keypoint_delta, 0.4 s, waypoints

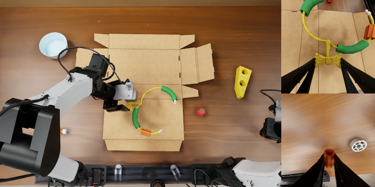R 474 752 79, -5 100 -3, 96 4 -27, 21. L -51 724 197, 60 79 -9, -7 -7 -100, 61. Camera 788, 0 95 30, 100 0 0

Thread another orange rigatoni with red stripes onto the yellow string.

R436470513520502509506499513 L500500500500501510498499490
